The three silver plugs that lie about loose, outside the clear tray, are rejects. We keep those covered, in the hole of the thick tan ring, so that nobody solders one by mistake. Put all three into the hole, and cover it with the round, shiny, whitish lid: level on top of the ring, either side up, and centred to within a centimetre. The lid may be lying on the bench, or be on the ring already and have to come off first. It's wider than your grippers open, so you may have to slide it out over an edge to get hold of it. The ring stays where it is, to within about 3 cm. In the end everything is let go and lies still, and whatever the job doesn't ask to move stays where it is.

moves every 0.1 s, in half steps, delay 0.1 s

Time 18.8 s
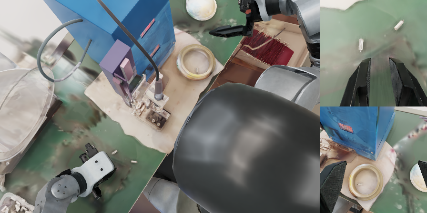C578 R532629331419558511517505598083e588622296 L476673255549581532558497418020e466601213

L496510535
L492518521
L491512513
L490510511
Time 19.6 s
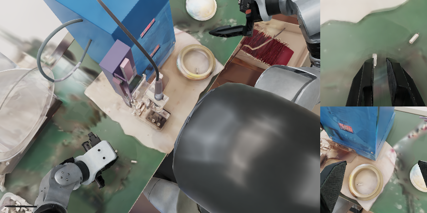C578 R532629331419558511517505598083e588622296 L477674259550580533558498418009e465603217

L497508502498496504494
L501508497
L501508497
L501508497
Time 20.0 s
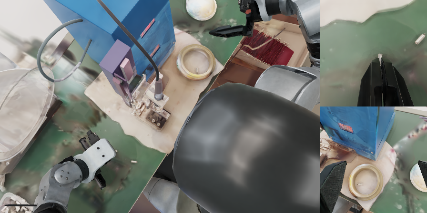C578 R532629331419558511517505598083e588622296 L476674260548580534559499419000e465603217

L501508497
L502508496
L502508496
L502508496
L501508497
L501508497
L502508496
L502508496
L501508497
L501508497
L501508497
L502508496
L502508496
L502508496
L501492497497500499521
L501476497497500499521
L500478500498500501514
L496484505
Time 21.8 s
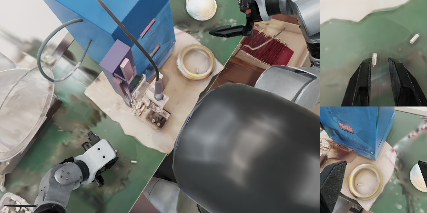C578 R532629331419558511517505598083e588622296 L476673259548581532559497419020e465602217

L499492506
L496492505
L497492507
L495494508
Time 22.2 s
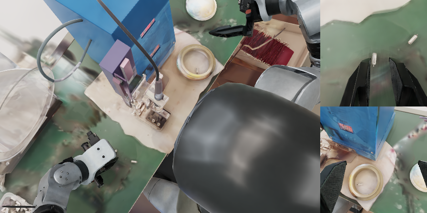C578 R532629331419558511517505598083e588622296 L476672259549581532559497419020e465601216

L496496505
L496496505
L498496504
hold
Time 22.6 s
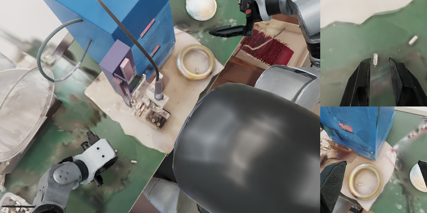C578 R532629331419558511517505598083e588622296 L476672259548581532559497419020e465601216

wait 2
L499508503
L498520504
L496524505
L496520505
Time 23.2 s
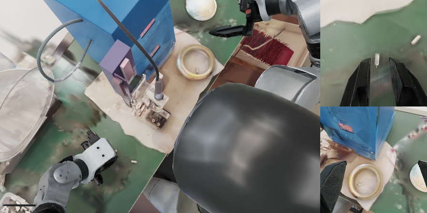C578 R532629331419558511517505598083e588622296 L476674260549581532558497419020e465602217

L498510504
L500506500
L502502499500500500494
L502502499500500500494
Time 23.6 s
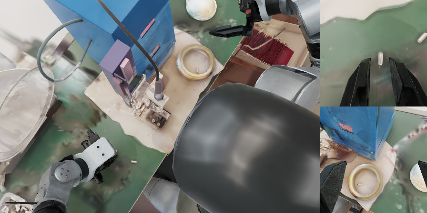C578 R532629331419558511517505598083e588622296 L475675260548581533559498419019e465604218

L503502498499500498489
L503504498499500498491
L503502498499500498493
L500502500500500500495
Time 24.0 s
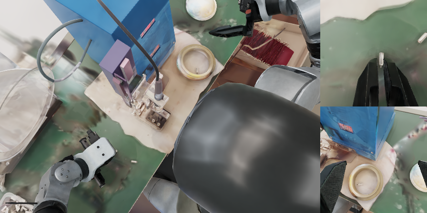C578 R532629331419558511517505598083e588622296 L475675260548581533559498419004e465604218

hold
hold
hold
L502502499500500500504
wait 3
L514482503508496495500
L525464510520490490500
L552446519533482481500
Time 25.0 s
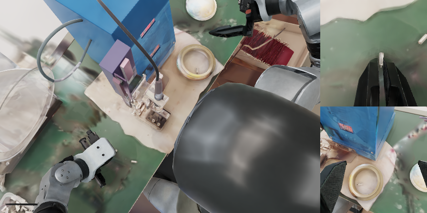C578 R532629331419558511517505598083e588622296 L477674260549579537561499421004e466603216

L567436531543478478500
L598436542547472470500
L619442545548468464500
L622452546544470465500
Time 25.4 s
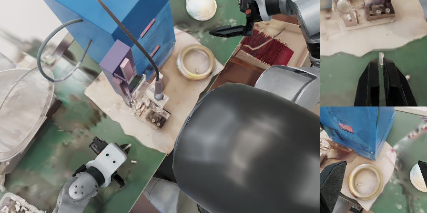C578 R532629331419558511517505598083e588622296 L491665265551558564575506435004e467604209

L610458546536472467500
L591466546529476475500
L583474544522480479500
L572484546515482483500
